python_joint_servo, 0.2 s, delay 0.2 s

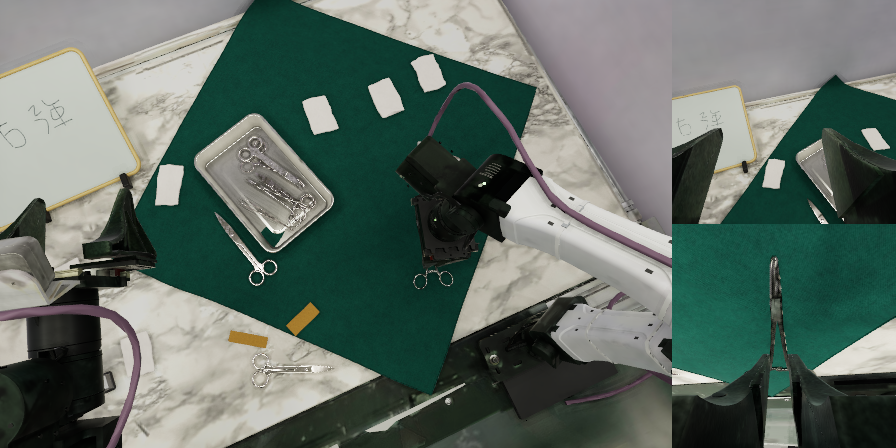R joints 23 84 52 -55 -4 40, 191 -188 64, 2 9 -100, -30 -95 -9, 17. L joints -19 60 47 19 -3 2, 372 191 336, 96 -27 8, -27 -96 -3, 86. Camera 155 -2 774, 21 -9 -97, -40 -91 0
right.servo_j([0.396, 1.463, 0.914, -0.955, -0.074, 0.699])
right.gripper.move(0.017)
left.servo_j([-0.335, 1.053, 0.815, 0.328, -0.044, 0.029])
left.gripper.move(0.086)

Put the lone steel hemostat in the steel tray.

right.servo_j([0.273, 1.364, 0.973, -0.996, -0.426, 0.535])
right.gripper.move(0.000)
left.servo_j([-0.322, 1.130, 0.717, 0.499, 0.213, 0.335])
left.gripper.move(0.074)
